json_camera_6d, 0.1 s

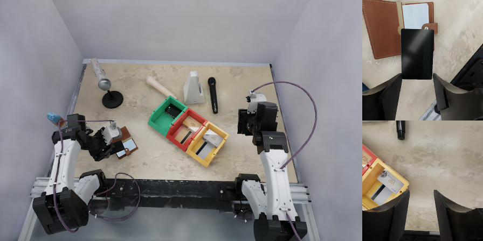R 265 17 854, -3 -31 95, 100 -4 2, 45. L -336 132 915, 39 19 90, 52 76 -39, 53. Camera 950, 1 -48 -88
{"right": {"position": [0.265, 0.017, 0.854], "rotation": [-0.036, -0.950, -0.312, 0.999, -0.044, 0.020], "gripper": 0.045}, "left": {"position": [-0.336, 0.132, 0.915], "rotation": [0.758, -0.620, -0.202, 0.519, 0.761, -0.388], "gripper": 0.053}}

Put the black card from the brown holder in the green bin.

{"right": {"position": [0.245, 0.040, 0.863], "rotation": [-0.081, -0.966, -0.246, 0.994, -0.095, 0.048], "gripper": 0.044}, "left": {"position": [-0.328, 0.110, 0.881], "rotation": [0.742, -0.659, -0.122, 0.574, 0.719, -0.390], "gripper": 0.035}}
